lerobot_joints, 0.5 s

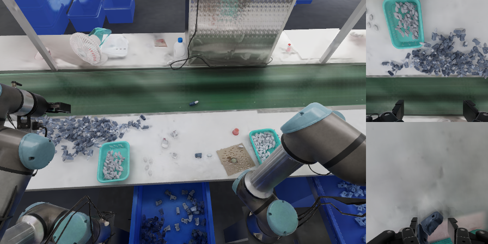R joints 34 -80 126 -127 -79 -132, 375 -619 34, 6 24 -97, -97 26 0, 49. L joints 72 -125 111 -104 -82 -15, 381 440 428, 48 -1 -88, 2 100 -1, 87. Camera -93 -2 1047, 54 -4 -84, -5 -100 1
{"right_j1.pos": 33.9, "right_j2.pos": -80.1, "right_j3.pos": 126.1, "right_j4.pos": -126.9, "right_j5.pos": -79.5, "right_j6.pos": -131.8, "right_grip.pos": 56, "left_j1.pos": 72.2, "left_j2.pos": -125.3, "left_j3.pos": 111.2, "left_j4.pos": -103.6, "left_j5.pos": -82.5, "left_j6.pos": -15.0, "left_grip.pos": 100}

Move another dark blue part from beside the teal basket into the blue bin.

{"right_j1.pos": 34.3, "right_j2.pos": -78.2, "right_j3.pos": 127.3, "right_j4.pos": -130.0, "right_j5.pos": -79.4, "right_j6.pos": -131.3, "right_grip.pos": 10, "left_j1.pos": 72.2, "left_j2.pos": -125.3, "left_j3.pos": 111.2, "left_j4.pos": -103.6, "left_j5.pos": -82.5, "left_j6.pos": -15.0, "left_grip.pos": 100}
